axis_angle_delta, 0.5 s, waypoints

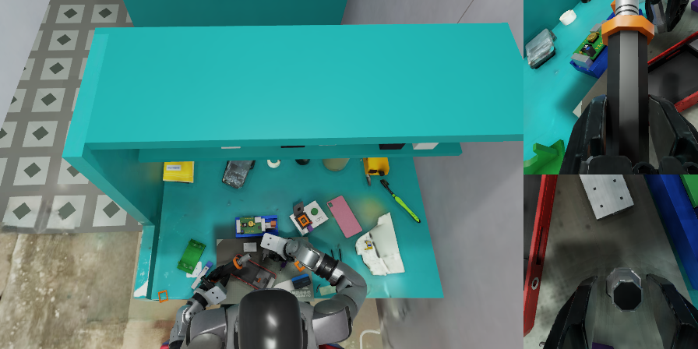R 229 -30 17, 16 45 -88, 94 -34 0, 36. L 156 125 68, 73 -58 -36, -68 -57 -46, 28. Camera 9 27 1188, 39 -2 -92, -3 -100 1

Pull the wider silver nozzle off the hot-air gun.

right position: -0.1 -0.1 2.1; rotation: -0.35 0.94 -0.04 0.2
left position: 0.0 0.0 0.0; rotation: -0.41 -0.68 0.61 0.1; gripper: 1.2
